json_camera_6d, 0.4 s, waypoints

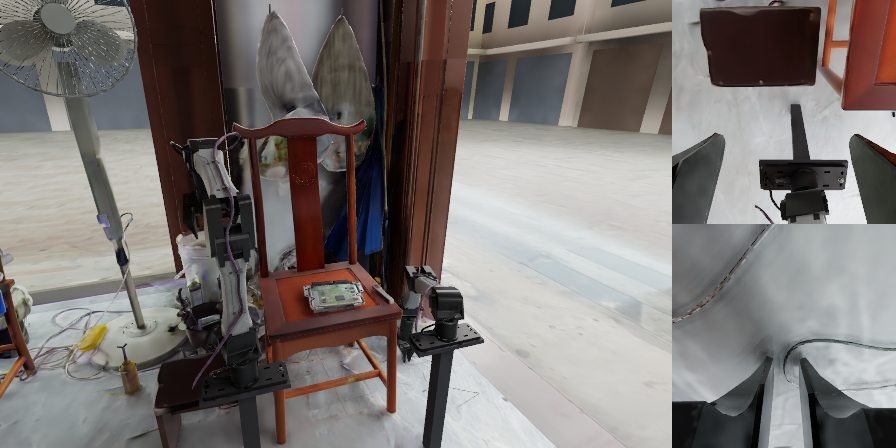R 303 583 1576, -4 90 44, 96 -8 25, 18. L -343 20 1015, -13 69 71, 95 -11 28, 87. Camera 1094, 0 -94 -34
{"right": {"position": [0.303, 0.583, 1.576], "rotation": [-0.260, -0.439, 0.860, 0.965, -0.080, 0.251], "gripper": 0.018}, "left": {"position": [-0.343, 0.020, 1.015], "rotation": [-0.273, -0.716, 0.642, 0.953, -0.111, 0.281], "gripper": 0.087}}

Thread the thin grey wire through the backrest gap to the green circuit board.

{"right": {"position": [0.301, 0.591, 1.574], "rotation": [-0.262, -0.451, 0.853, 0.963, -0.065, 0.261], "gripper": 0.008}, "left": {"position": [-0.343, 0.020, 1.015], "rotation": [-0.273, -0.716, 0.642, 0.953, -0.111, 0.281], "gripper": 0.087}}
